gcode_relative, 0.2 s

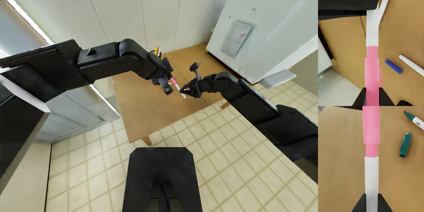R 514 -97 112, 24 75 -62, 81 -51 -29, 10. L 561 -31 162, 44 -58 -69, -12 72 -69, 11. Base. Camera 220 25 470, 50 -1 -87, -1 -100 0

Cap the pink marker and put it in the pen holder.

T1 G91 G1 X3.2 Y3.4 Z2.7 A0.0 B0.0 C0.0 S0.0
T2 G91 G1 X-2.4 Y-3.0 Z-3.1 A0.0 B0.0 C0.0 S0.0
